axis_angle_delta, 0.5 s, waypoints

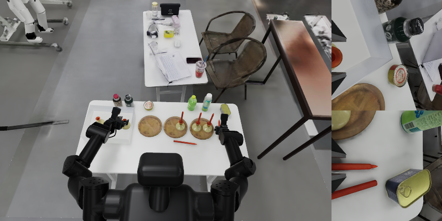R 609 -419 23, 63 -12 -77, -10 -99 7, 25. L 614 280 86, 69 -33 -65, -43 -90 0, 48. Camera -109 -12 1338, 55 0 -84, 3 -100 2

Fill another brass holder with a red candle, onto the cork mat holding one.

right position: 0.6 0.0 -0.3; rotation: 0.71 -0.22 -0.67 0.3; gripper: 0.0
left position: 0.1 0.0 -0.6; rotation: 0.09 -0.27 0.96 0.4; gripper: 2.0
